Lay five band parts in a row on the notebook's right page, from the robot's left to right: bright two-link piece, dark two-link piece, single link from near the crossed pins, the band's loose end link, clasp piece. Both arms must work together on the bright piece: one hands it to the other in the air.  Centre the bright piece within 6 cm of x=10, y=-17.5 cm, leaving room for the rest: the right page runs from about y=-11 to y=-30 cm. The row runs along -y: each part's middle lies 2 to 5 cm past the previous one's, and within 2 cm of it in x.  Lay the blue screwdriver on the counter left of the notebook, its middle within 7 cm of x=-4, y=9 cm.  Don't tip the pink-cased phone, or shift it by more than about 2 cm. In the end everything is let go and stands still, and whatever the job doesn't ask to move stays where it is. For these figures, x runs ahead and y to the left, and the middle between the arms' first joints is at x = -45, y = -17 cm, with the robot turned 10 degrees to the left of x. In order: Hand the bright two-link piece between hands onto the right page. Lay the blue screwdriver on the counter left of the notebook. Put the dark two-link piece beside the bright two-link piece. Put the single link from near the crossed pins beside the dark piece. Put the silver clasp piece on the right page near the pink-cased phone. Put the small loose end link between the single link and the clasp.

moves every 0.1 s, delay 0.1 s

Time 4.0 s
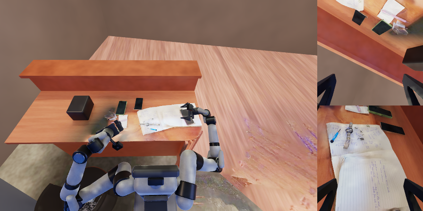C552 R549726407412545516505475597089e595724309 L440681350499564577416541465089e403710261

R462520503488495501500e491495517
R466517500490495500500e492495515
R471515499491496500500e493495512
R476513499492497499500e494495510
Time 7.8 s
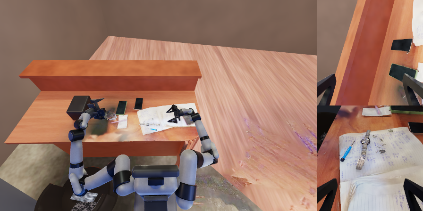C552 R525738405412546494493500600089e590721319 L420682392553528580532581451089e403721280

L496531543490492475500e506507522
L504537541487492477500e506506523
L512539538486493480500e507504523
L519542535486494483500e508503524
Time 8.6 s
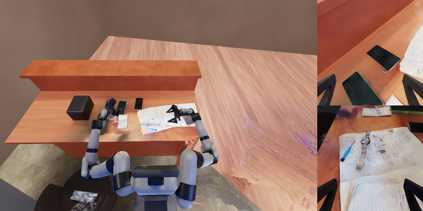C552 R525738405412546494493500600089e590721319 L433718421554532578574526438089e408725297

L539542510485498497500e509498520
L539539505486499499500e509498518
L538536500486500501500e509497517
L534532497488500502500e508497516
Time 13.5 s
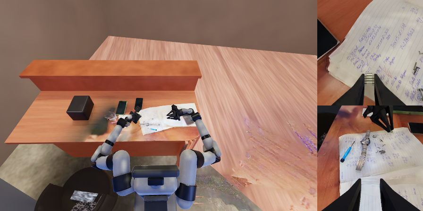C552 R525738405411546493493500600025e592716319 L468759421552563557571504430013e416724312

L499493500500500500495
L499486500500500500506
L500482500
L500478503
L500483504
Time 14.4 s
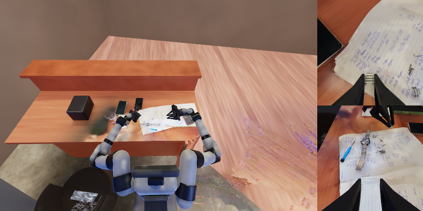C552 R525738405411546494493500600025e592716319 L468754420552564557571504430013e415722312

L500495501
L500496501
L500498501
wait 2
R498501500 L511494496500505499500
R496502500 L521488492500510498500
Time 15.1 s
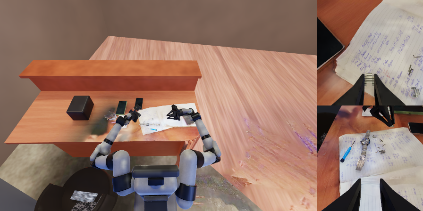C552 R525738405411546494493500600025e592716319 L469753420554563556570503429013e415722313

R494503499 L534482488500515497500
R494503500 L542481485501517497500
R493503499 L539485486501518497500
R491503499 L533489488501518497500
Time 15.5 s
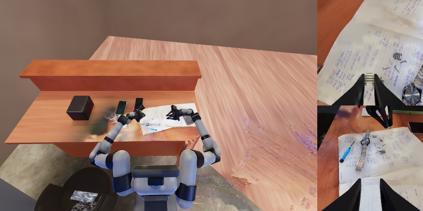C552 R524739405411546494493500600025e592716319 L481747415566561544555500417013e415719315

R490504499 L528493491501517498500
R490505499e498498503 L529495490501517498500
R490504499e499497503 L533494489501517498500
R492501500 L534494489501517498500
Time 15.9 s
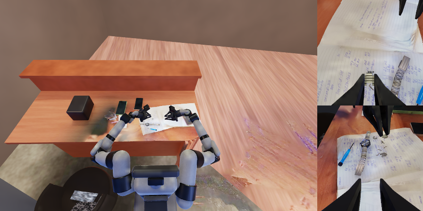C552 R520741404411546493493501600025e591717320 L493744410577558526533498406013e417716318

R494500502 L533494489501517497500
R493501501 L532495489501516497500
R493502500 L524497492501512499500
R493503500 L519498493501509499500
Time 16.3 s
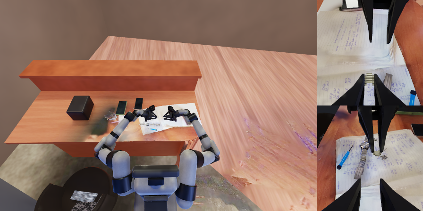C552 R517741405411546493493500600025e591716320 L507741405584554506509498400013e422715323

R494503500 L513498496502504500500
R494503500 L511500497
R496502500 L507502498
R497501500 L504500500
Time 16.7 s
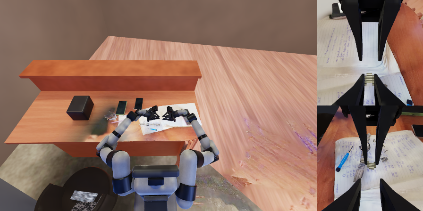C552 R516742405411545494493500600025e590717321 L510740404585553503505498400013e423715325

L501501501
L501502502
L501502502
L501502501
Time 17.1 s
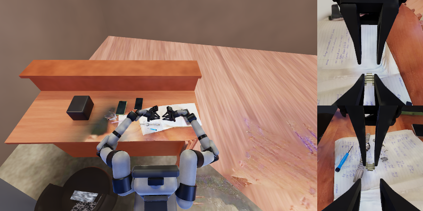C552 R516742405411546494493500600025e590717321 L511740404585553503505499400013e423715325

hold
hold
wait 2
R497501500
R494502500
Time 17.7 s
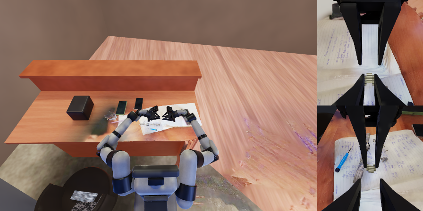C552 R515742405411546494493500600025e590717321 L511741404584554504505499400013e424715325

R493503500
R493502500
R493502501
R495502500
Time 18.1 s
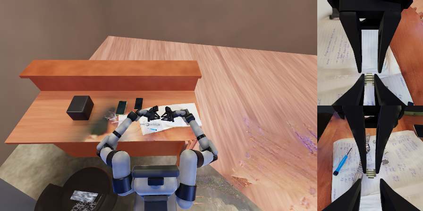C552 R513743405411546494493500600025e589718321 L511741404584554504505499400013e424715325

R498500500
hold
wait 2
R501500501500500500495
R501500501500500500495
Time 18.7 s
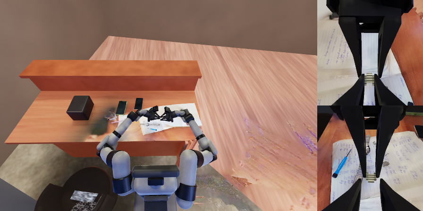C552 R511744405411546494493500600024e588718321 L511741404584554504505499400013e424715325

R501500501500500500492
R500500500500500500492
R500500500500500500493
hold
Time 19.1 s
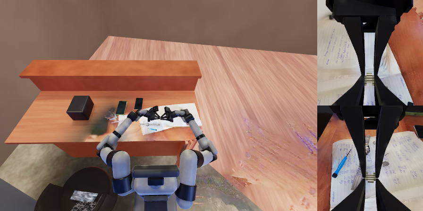C552 R511744405411546494493500600013e588718322 L511741404584554504505499400013e424715325

hold
hold
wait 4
L500500501500500500515
L500500501500500500515
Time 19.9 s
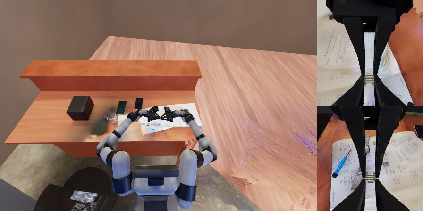C552 R511744405411546494493500600013e588718322 L511741404584554504505499400015e424715325

L500500500499500500509
hold
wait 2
R506504513500500492495 L488498497500502502500
R511508526500501484506 L476498494500503504500
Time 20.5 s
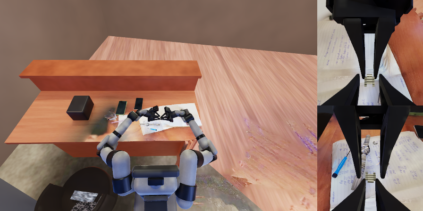C552 R512745406413549494493501600013e586716324 L511740403584554503504499400026e422713325

R515507538501502478500 L473502486501507513500
R515505542502502476500 L478504480503510520500
R511506533501501481500 L483504475504513524500
R505506522500500488500 L483505476503513524500
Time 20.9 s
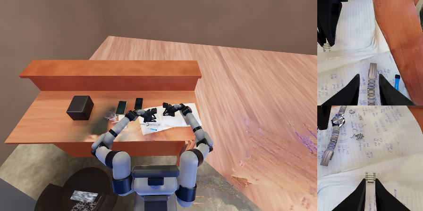C552 R518749420430572497497501600013e580709332 L503742397571570496494501400026e418706324

R502513510500499494500 L482507479503512524500
R500517503 L484507481503511524500
R500515500 L492514486502507514500
R500513499 L498521493501502505500
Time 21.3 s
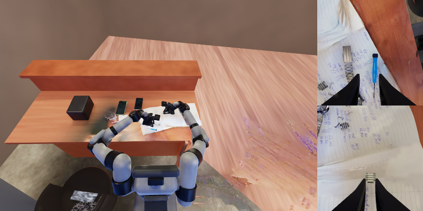C552 R519753425436577497497501600013e575706337 L497746388544589489477499403026e418696325

R500507499500500500514 L499518496
R500503500500500500508 L499511497
R501502501e501496500 L498502502
R501502500 L498500503
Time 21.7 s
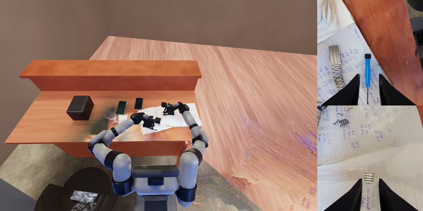C552 R519755424436577497497501600022e574707337 L497751386542590487476497403026e418696325

L498500502
L498500502
L499500502
R500495500
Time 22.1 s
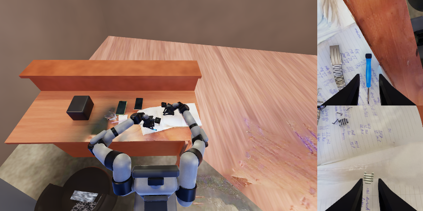C552 R519756425436577497497501600021e574706337 L497751386542590488476498403026e418696325

R500488500
R501485500
R501482500
R501489499
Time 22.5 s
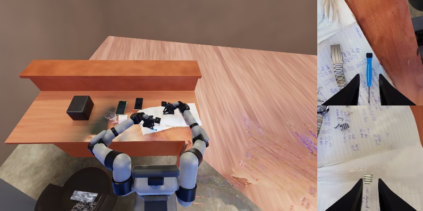C552 R519752425436576497497501600021e575705337 L497751386542590488476498403026e418696325

R501496499
hold
hold
hold
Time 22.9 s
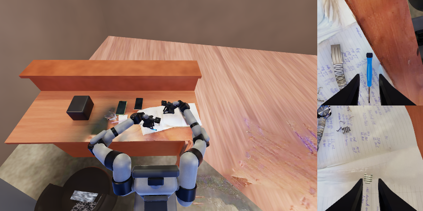C552 R519750425436577497496501600021e575704337 L497751386542590488476498403026e418696325

hold
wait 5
L501508499501501500500
L502516499502500499500
L502519497
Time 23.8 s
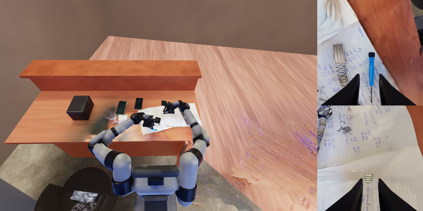C552 R519750424436577497496501600021e575704337 L497752388542590491477502403026e418697325

L502518494500500500500
L501513496
L501510497
L501507496499501500495
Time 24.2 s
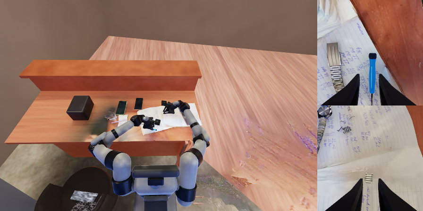C552 R519750424436577497496501600021e575704337 L497757387542590492477502403026e418700324

L501504496499501500495
L502503496499501500492
L502503497499501500492
L501503497499501500492
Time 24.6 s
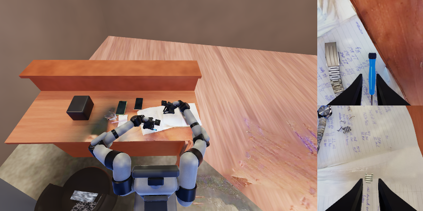C552 R519750424436577497496501600021e575704337 L497758387542590492477502403014e418700324

L501502496499501500495
L501502497
L501502497
L501501497
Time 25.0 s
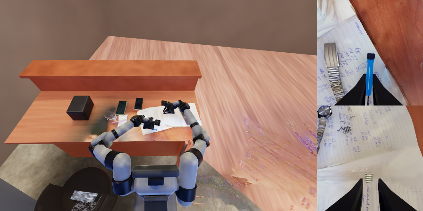C552 R519750424436577497496501600021e575704337 L497758387542590492476502403009e418700324

L501501498
L500495498499500500495
L500488498499500500495
L500483499500500500495
L500480501500500500495
L498487502500499500495
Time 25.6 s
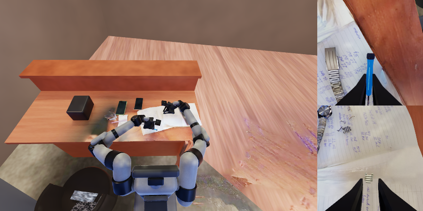C552 R519750424436577497496501600021e575704337 L498755386542590490475501403008e418699324

L498492503500499500506
L499495502
L499495502
L499495502
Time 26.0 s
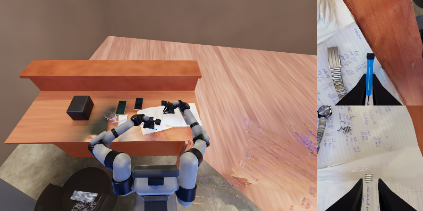C552 R519750424436577497496501600021e575704337 L498754386542590491475502403008e417698324

L499495502
L500495502
L500497501
hold
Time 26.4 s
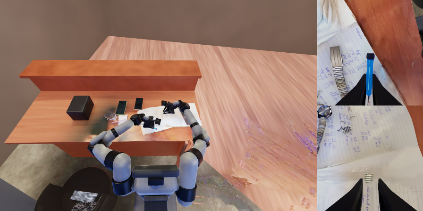C552 R519750424436577497496501600021e575704337 L498753386542590491476502403008e417697324

hold
R488498496500495501508 L483498502
R475496491500489501508 L466497504
R461494487501483502505 L449500507
R454493486501480502500 L444506504498499501500
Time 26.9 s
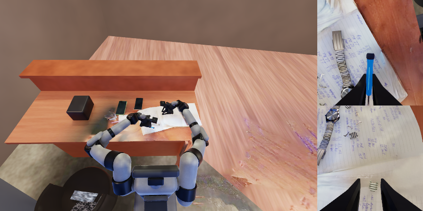C552 R514749422436576490487502599027e573704338 L489751388542590492476502403008e414695321

R454495485501479501500 L442509504497499501500
R455497485501479501500e468488515 L440508505
R467509490501488501500e476491510 L451509503
R480517495500497501500 L462512502498500501500
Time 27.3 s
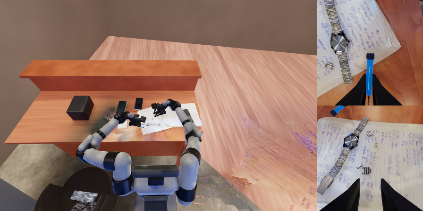C552 R497749415440575473461502592028e563702343 L467752390542590490476501403008e407692314

R493513500 L478517500
R499509500 L489519499
R500504501 L496516499
R498501500e498492502 L498512501
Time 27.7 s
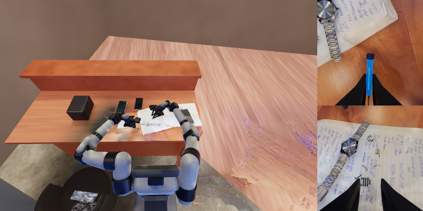C552 R494753414439574472460502592028e560702343 L458758389542590488476498403008e406693312

R498501500e498492502 L500507501501500500515
R500498502 L500504501501500500515
R499497503 L500503502502500500510
L500502502
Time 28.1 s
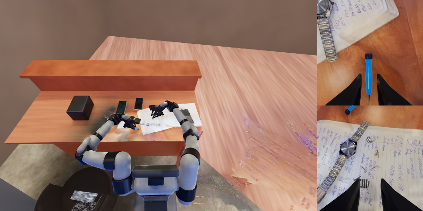C552 R494753414439574472460501592028e559700344 L458759389542590487476497403021e406694312

R500502499 L500502502
L500502502
L498486500
L495471499
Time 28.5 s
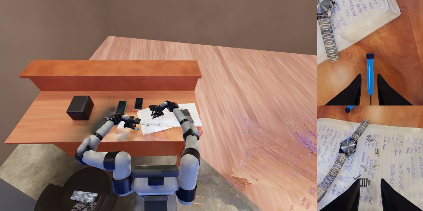C552 R494753414440575472460501592028e559700344 L458759389542590488476498403021e405692311

L483458497
L471453495
L469463493
Re498491501 L475471493
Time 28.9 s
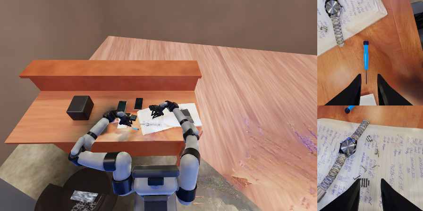C552 R494753414439575472460501592028e559700344 L451745388542590490477500403021e403685307

Re498491501 L488485494
R501498501 L497495496e501491498
R500497501 L502498497e502494501
L501498499
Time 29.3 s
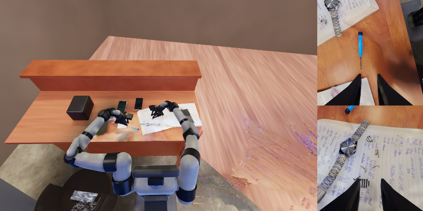C552 R494753414439574472460501592028e559698344 L446740386541590489476499403021e402680305

R501502499 L500498501
hold
hold
hold
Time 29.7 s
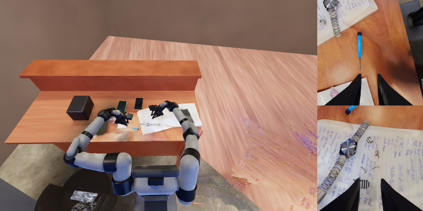C552 R493753414440575472459501591028e559698344 L446739386542590488476499403021e402679305

hold
R501503497501502501500
R501506495502503501500
R504508494501503500500
